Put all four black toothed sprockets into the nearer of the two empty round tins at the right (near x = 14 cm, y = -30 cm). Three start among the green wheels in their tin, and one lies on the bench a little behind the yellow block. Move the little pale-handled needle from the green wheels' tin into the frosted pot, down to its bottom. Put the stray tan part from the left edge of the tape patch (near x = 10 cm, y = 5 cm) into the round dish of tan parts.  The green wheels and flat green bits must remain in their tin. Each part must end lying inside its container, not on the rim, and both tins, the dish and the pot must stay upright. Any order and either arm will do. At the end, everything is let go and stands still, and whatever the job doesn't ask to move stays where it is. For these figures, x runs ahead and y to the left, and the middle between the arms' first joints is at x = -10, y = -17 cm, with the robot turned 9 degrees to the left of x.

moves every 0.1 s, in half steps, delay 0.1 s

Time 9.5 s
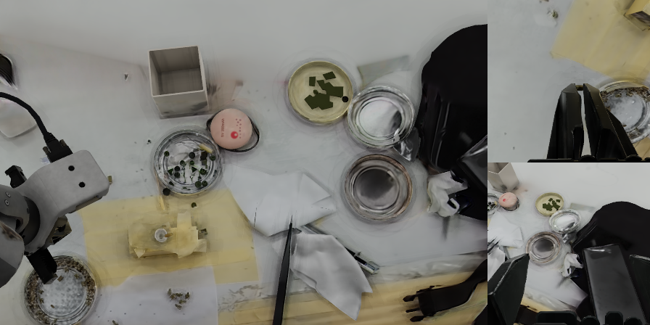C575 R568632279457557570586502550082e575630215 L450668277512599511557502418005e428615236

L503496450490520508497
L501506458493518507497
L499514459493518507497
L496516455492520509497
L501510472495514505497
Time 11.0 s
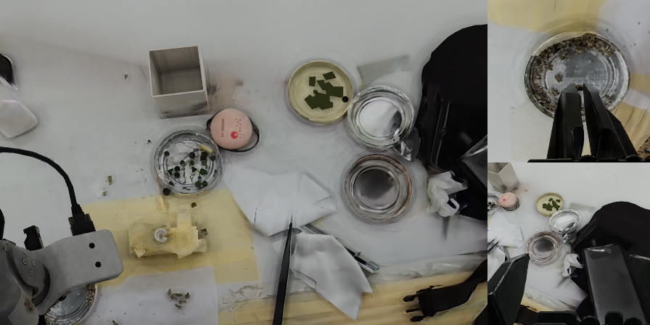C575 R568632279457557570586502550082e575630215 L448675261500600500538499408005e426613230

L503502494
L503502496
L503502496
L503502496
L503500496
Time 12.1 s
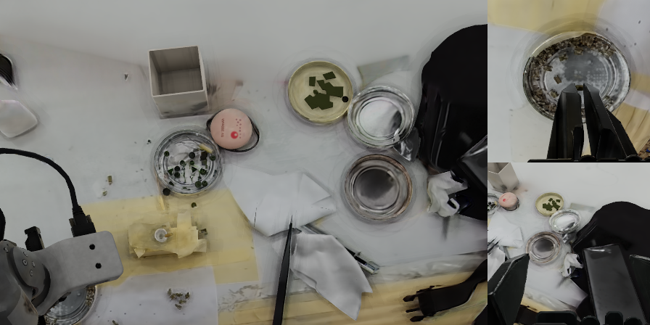C575 R568632279457557570586502550082e575630215 L448675260501600499538499407006e426613230

hold
hold
hold
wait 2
L504472503503500496500
L505446507503500492500
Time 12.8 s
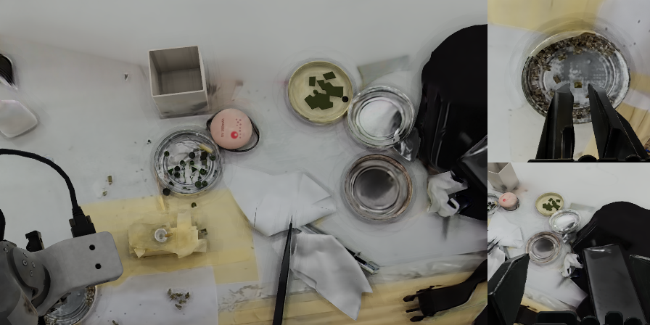C575 R568632279457557570586502550082e575630215 L448675261500600499538499407013e426612230

L524442525505500485500
L544456540508502479500
L554474552508498475500
L549486553506494477500
L549490557504484476500
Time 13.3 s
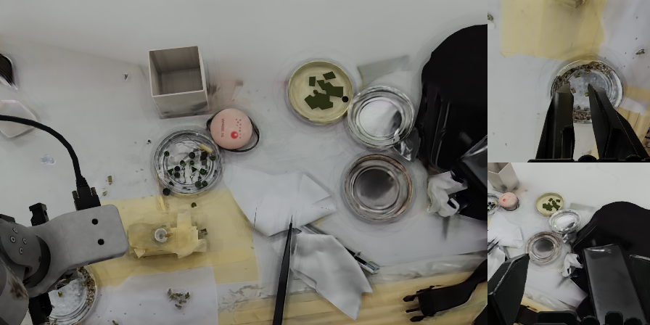C575 R568632279457557570586502550082e575630215 L455665268513599505536500407013e426611232

L546490559504476478500
L546490559502470476500
L544490559502470478500
L526494539500478486500
L522500536500482488500
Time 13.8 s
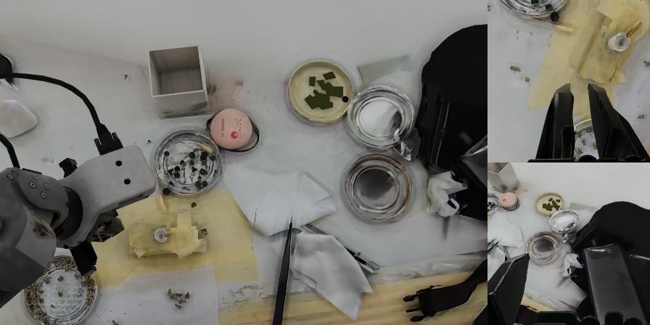C575 R568632279457557570586502550082e575630215 L467664280529595511549495413013e431619242

L524506535498484486500
L532508538501484484500
L516504527502488490500
L511510518501492494500
L508516510499494496500
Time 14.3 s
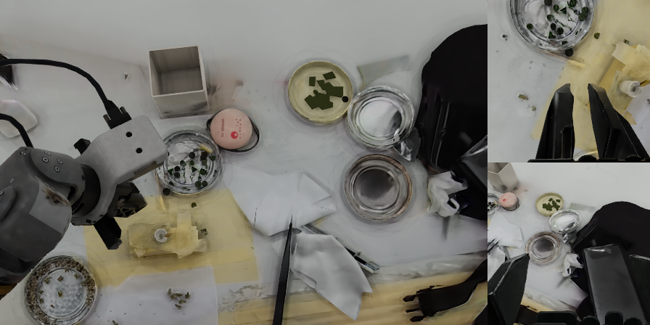C575 R568632279457557570586502550082e575630215 L472665286535593514557490418013e435624246

L512518510e505504505
L511516508e503500505
L511514504
L511514506501498496500
L513512506
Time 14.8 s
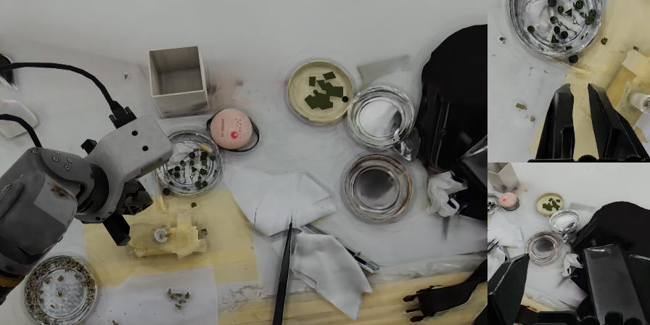C575 R568632279457557570586502550082e575630215 L473669287536592514559490420013e436625246

L513512506
L509506506
L506504503
L504500501
L504500501
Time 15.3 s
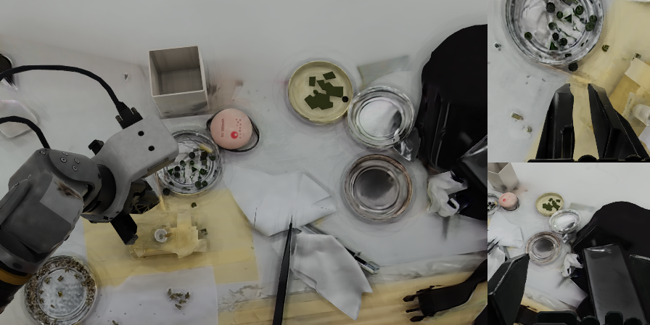C575 R568632279457557570586502550082e575630215 L474671288537592515559489420013e437627247

L504500501
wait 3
L506506503502496500500
L509512506504492503500
L507514505504490503500
L503512507503490505500
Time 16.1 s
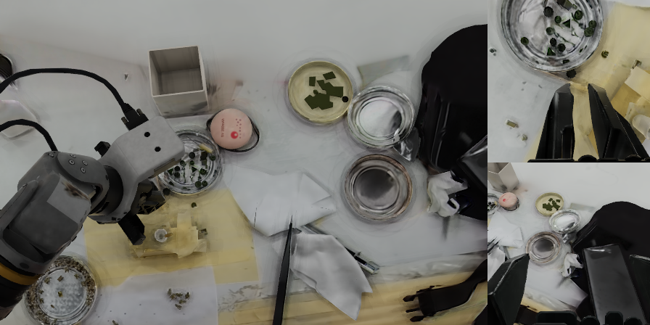C575 R568632279457557570586502550082e575630215 L476673288537592516561489421013e438628247

L499508508504494503500
L499508506
L497508506
L499506506
L499506504
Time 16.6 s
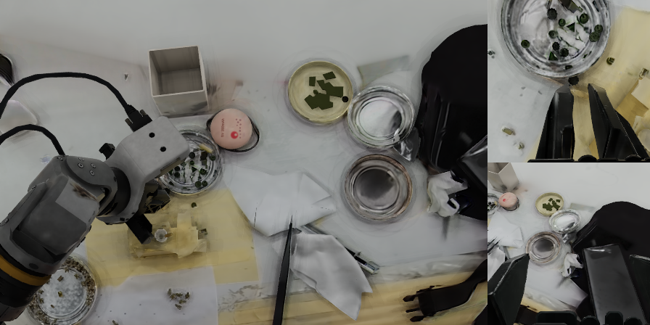C575 R568632279457557570586502550082e575630215 L477674289536592518563491423013e440630247

L500506502
L500506502
L500508500
L500508502e495492503
L500508502e495492503
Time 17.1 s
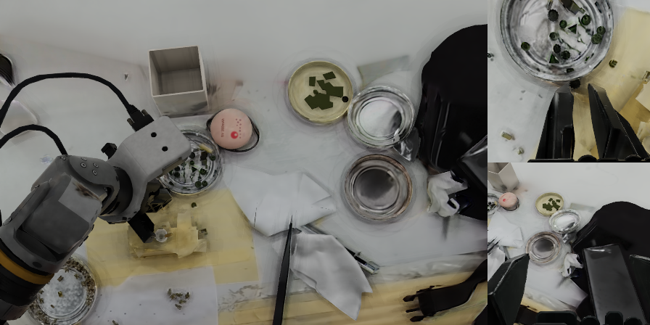C575 R568632279457557570586502550082e575630215 L477676290535592519564492423013e440631247

L504504499
L504504499
hold
hold
hold
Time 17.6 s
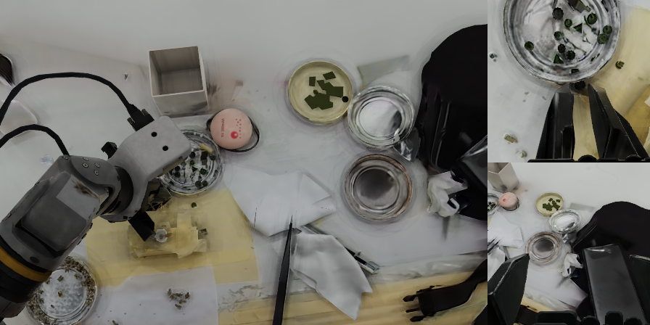C575 R568632279457557570586502550082e575630215 L477676290535592519564492423013e440630247

hold
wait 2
L502502498500500500488
L500502498500500500488
L500502498498500500494
L498502498500500502494
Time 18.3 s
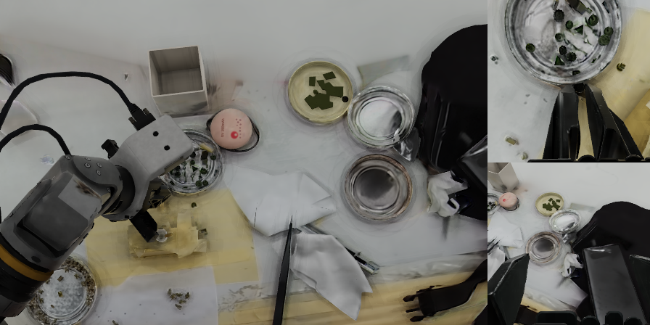C575 R568632279457557570586502550082e575630215 L477677291534592520564493423008e440630247

L498500498500500502494
hold
hold
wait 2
L499478496502508502494
L497454493506514503494
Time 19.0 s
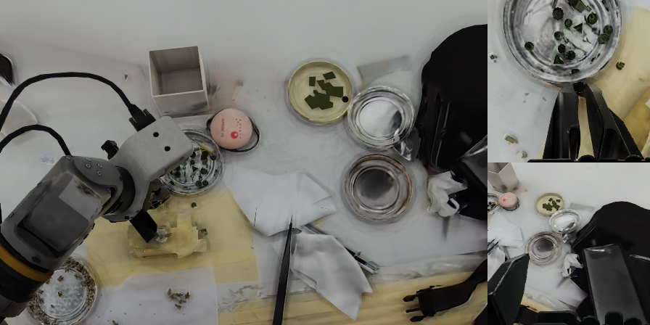C575 R568632279457557570586502550082e575630215 L477676290533592519564493423008e440629248

L511444496513528504494
L528446501517536507494
L544464504519542509494
L550476507519542509494
L551490509519540509494
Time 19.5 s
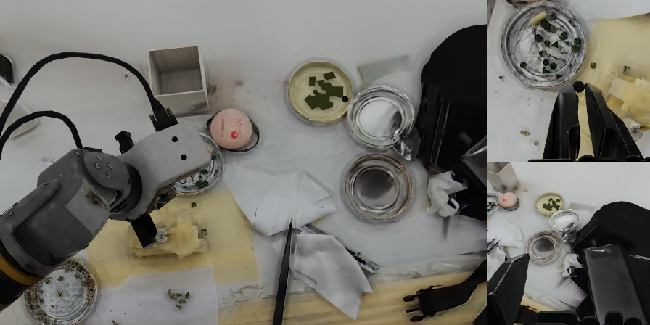C575 R568632279457557570586502550082e575630215 L481668288533593519545502411008e439624251

L554492514521540510494
L554494514520542512494
L554494514520542512494
L552496513520542512494
L552498515520540512494
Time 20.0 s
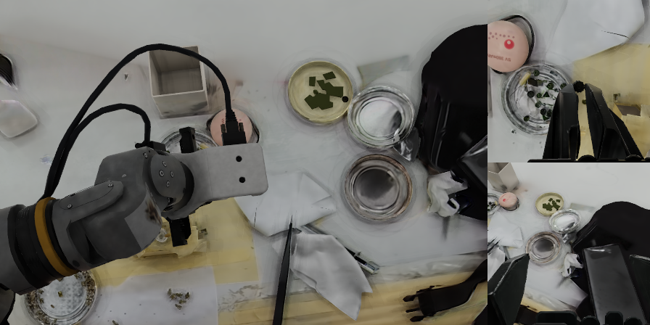C575 R568632279457557570586502550082e575630215 L493667289531593518514515402008e445621259

L551496519520538512494
L551496519520538512494
L549496519521538510494
L551496519519540509494
L551494519518540511494
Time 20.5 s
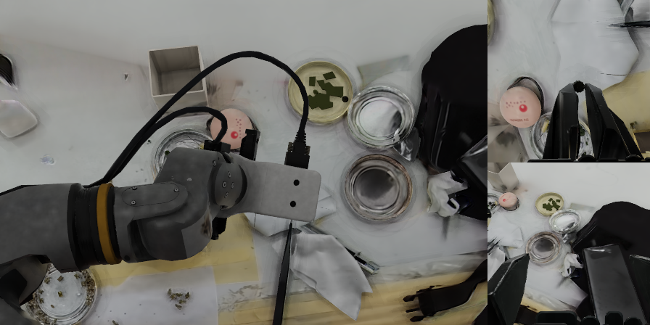C575 R568632279457557570586502550082e575630215 L505667290530593520482526405008e453617265

L553494520520540512494
L557494520517530509494
L563494521515522507494
L571492525511510504494
L572492527509502504494
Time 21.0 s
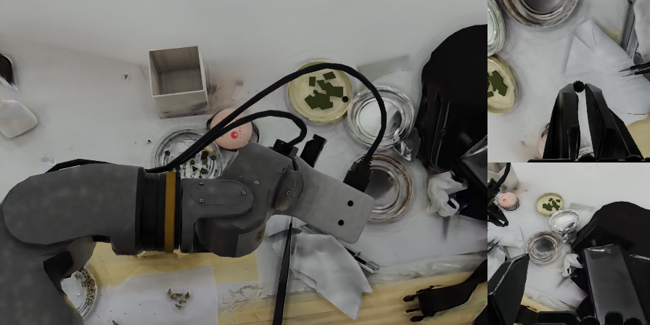C575 R568632279457557570586502550082e575630215 L519667290528594520457531415008e465615270

L572492529508496501494
L574492527508496501494
L544492526508496501494
L540496527508496501494
L541502521506498499494
